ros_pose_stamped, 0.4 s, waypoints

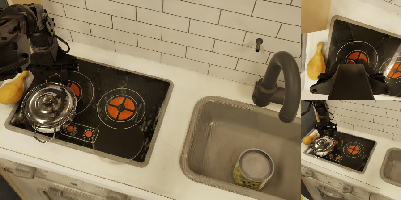R 343 167 43, 0 -1 -100, 36 -93 1, 35. Camera 18 -160 653, 48 20 -85, 38 -93 0
pose: {position: {x: 0.3431, y: 0.1675, z: 0.0433}, orientation: {x: 0.983, y: 0.183, z: -0.002, w: 0.004}}
gripper: {position: 0.0354}

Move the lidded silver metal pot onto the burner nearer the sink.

pose: {position: {x: 0.3992, y: 0.0823, z: 0.0533}, orientation: {x: 0.987, y: 0.161, z: 0.008, w: -0.001}}
gripper: {position: 0.0000}
